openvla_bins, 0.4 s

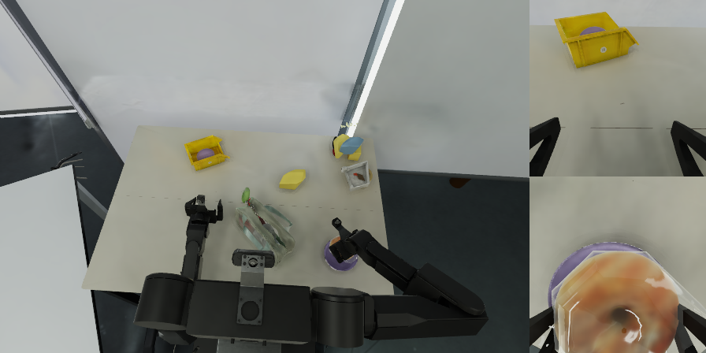R 295 271 1177, -11 34 93, 85 -46 26, 85. L -233 101 1270, 7 -60 80, 100 8 -3, 99. Camera 1243, 1 -50 -86

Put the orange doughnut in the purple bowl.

129 138 139 127 128 128 201 128 128 128 128 128 128 253
